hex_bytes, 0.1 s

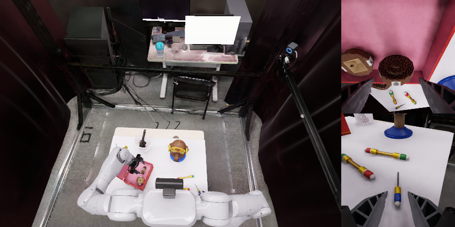R 207 1460 257, -38 52 76, 89 0 45, 29. L -212 1374 407, 45 88 -14, 32 -1 95, 66. Camera 1518, -1 84 54, 100 1 0

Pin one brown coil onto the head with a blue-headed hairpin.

7E380481C800800800A38808800816800800800273
